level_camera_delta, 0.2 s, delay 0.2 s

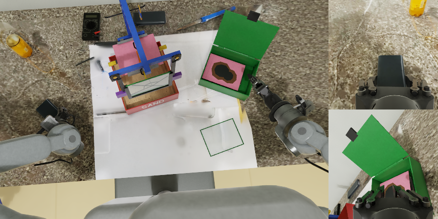R 311 917 347, -31 51 80, 63 74 -23, 21. L -439 1031 236, -51 73 46, 67 0 74, 63. Camera 1044, 0 97 24, 100 0 0

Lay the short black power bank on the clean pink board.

R500500500500500500501 L499487499500500500459
